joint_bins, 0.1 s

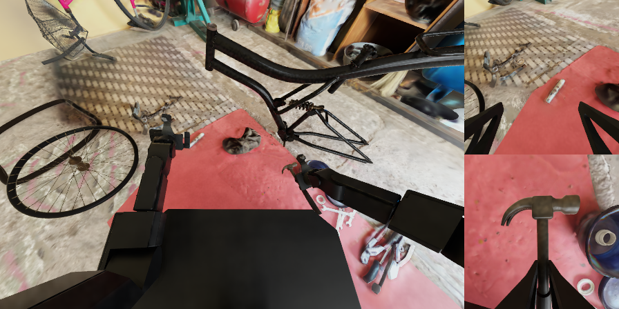R joints -18 44 64 -81 -55 -17 36, 457 -282 112, 30 10 -95, 33 -94 1, 14. L joints 6 -8 1 86 -1 -1 -33, 611 275 264, 85 10 -51, 2 -99 -16, 99. Torso joints 327. Base. Camera 219 26 770, 49 0 -87, 0 -100 0

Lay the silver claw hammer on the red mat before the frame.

122 118 133 131 132 128 132 0 128 128 128 128 128 128 128 253 128 128 128 128
